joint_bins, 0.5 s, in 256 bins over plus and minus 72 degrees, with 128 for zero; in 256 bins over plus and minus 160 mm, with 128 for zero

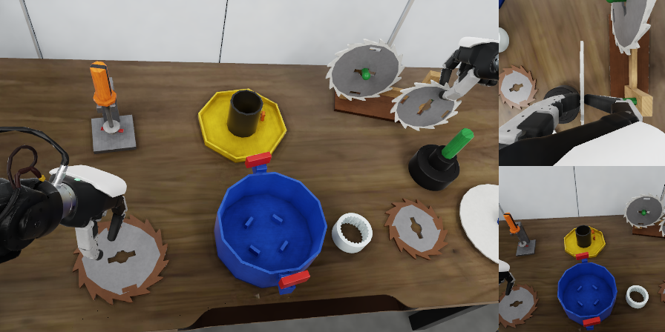R joints -106 -47 147 12 72 18 -9, 550 -353 162, -4 27 -96, 94 -32 -13, 3, tips -5 132 176, -4 153 173, -14 122 115, -33 124 111, -52 127 109. L joints -57 71 -95 -21 -10 18 -14, 346 275 73, -44 -5 -90, 81 -46 -36, 27, tips 9 119 180, 8 165 176, 17 124 114, 36 124 110, 55 128 108. Camera 84 181 724, 50 -20 -84, -16 -98 14

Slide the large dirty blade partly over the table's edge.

136 126 124 140 113 122 130 0 128 128 128 128 128 128 128 128 128 128 128 128 128 128 128 133 123 125 129 132 131 132 81 128 128 128 128 128 128 128 128 128 128 128 128 128 128 128
